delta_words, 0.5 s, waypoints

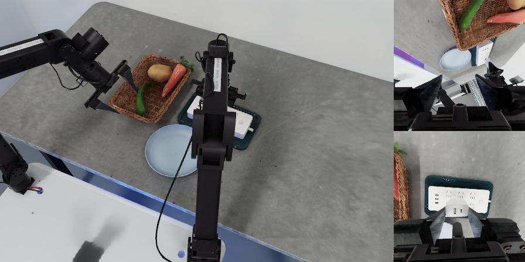R 64 818 656, 8 98 21, 92 1 -39, 47. L -209 737 595, 60 78 -18, 62 -31 72, 79. Camera 926, 0 83 55, 100 0 0

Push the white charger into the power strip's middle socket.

R right 3 down 8 near 10 tipnear 4 cw 2 close 45 L right 0 open 1
